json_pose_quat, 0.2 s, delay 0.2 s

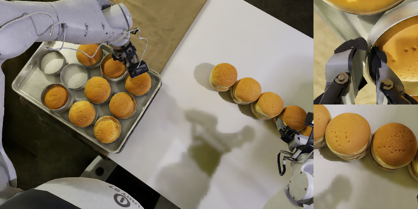R 563 -348 173, 79 20 -58, 26 -97 2, 120. L 473 285 81, -4 -7 -100, -87 50 0, 2. Camera 238 -7 904, 18 11 -98, 54 -84 0
{"right": {"position": [0.563, -0.348, 0.173], "rotation": [0.051, -0.881, -0.119, -0.454], "gripper": 0.120}, "left": {"position": [0.473, 0.285, 0.081], "rotation": [0.035, 0.501, -0.865, 0.021], "gripper": 0.002}}

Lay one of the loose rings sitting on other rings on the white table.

{"left": {"position": [0.474, 0.285, 0.085], "rotation": [0.034, 0.499, -0.866, 0.020], "gripper": 0.000}}
